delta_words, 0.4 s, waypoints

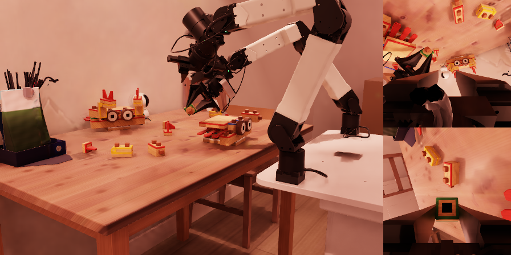R -2 196 1219, -62 62 -48, 54 78 31, 31. L -12 93 1097, -36 65 67, -93 -19 -31, 29. Camera 334, 0 21 98, 100 0 0

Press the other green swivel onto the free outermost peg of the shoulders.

R right 6 up 23 away 31 tipnear 26 cw 2 tipright 9 close 12 L right 7 down 20 away 62 tipaway 10 ccw 8 tipright 24 open 1
